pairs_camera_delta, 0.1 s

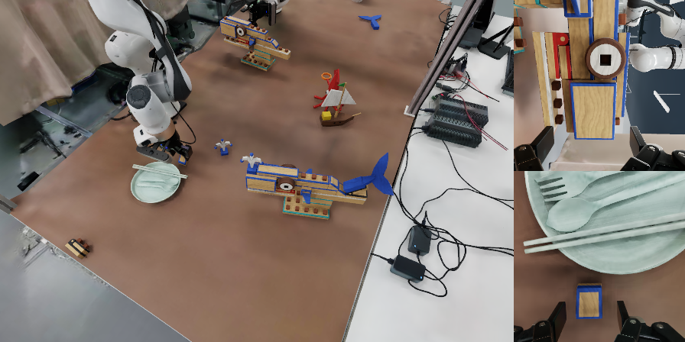R -296 -60 1088, 8 42 90, -93 -30 22, 60. L -75 -791 1472, -68 61 -41, -1 -56 -83, 84. Camera 901, -1 -57 -82

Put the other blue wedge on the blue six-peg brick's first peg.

R: position x=+4 y=+7 z=+10 rotation rx=+0.1 ry=+0.4 rz=-0.1 grip=+1 | L: position x=+0 y=+0 z=+0 rotation rx=-0.1 ry=+0.0 rz=+0.0 grip=+1
